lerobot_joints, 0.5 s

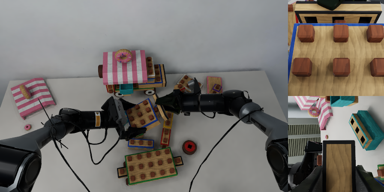R joints 7 107 -63 85 59 -39, 385 -64 166, 25 89 -39, -3 -39 -92, 31. L joints -13 109 -57 86 -58 -55, 348 18 138, 18 -91 -37, -96 -24 14, 95. Camera 14 15 800, 54 -3 -84, -5 -100 0
{"right_j1.pos": 6.5, "right_j2.pos": 106.8, "right_j3.pos": -62.8, "right_j4.pos": 85.2, "right_j5.pos": 58.9, "right_j6.pos": -39.2, "right_grip.pos": 31, "left_j1.pos": -12.8, "left_j2.pos": 109.4, "left_j3.pos": -57.5, "left_j4.pos": 86.0, "left_j5.pos": -58.4, "left_j6.pos": -54.5, "left_grip.pos": 96}

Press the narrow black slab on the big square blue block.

{"right_j1.pos": 7.4, "right_j2.pos": 106.7, "right_j3.pos": -62.6, "right_j4.pos": 85.1, "right_j5.pos": 58.8, "right_j6.pos": -39.1, "right_grip.pos": 0, "left_j1.pos": -12.8, "left_j2.pos": 109.4, "left_j3.pos": -57.5, "left_j4.pos": 86.0, "left_j5.pos": -58.4, "left_j6.pos": -54.5, "left_grip.pos": 55}
